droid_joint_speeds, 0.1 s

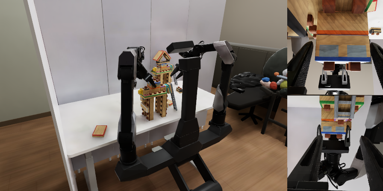R joints 22 88 -78 49 47 126, 220 -117 255, 4 81 -59, -100 4 -1, 50. L joints -38 107 -106 64 -28 -130, 240 48 225, -4 -60 -80, 100 -7 -1, 82. Camera -638 602 613, 79 -45 -41, -49 -87 0

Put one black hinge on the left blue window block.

[0.00, 0.00, 0.00, 0.00, 0.00, 0.00, 0.47, 0.00, 0.00, 0.01, 0.01, 0.00, 0.00, 0.15]
